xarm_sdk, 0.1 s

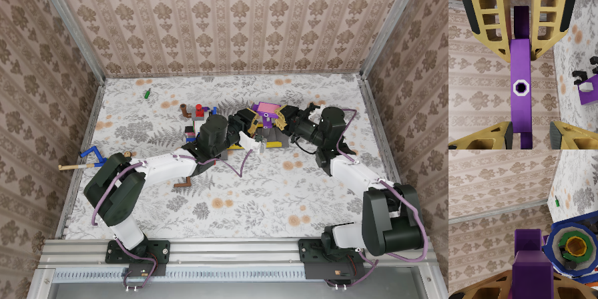R 372 -146 223, 68 72 -16, -24 1 -97, 15. L 357 -71 220, 66 -73 -17, -24 1 -97, 27. Camera -158 1 948, 49 3 -87, 0 -100 -3
right.set_servo_cartesian([371.6, -146.0, 223.4, -99.2, 10.3, -44.9])
right.set_gripper_position(140)
left.set_servo_cartesian([356.9, -71.4, 220.4, -100.2, -9.7, -136.4])
left.set_gripper_position(242)

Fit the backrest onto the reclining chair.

right.set_gripper_position(0)
left.set_servo_cartesian([352.0, -63.5, 227.8, -99.6, -9.8, -136.5])
left.set_gripper_position(240)
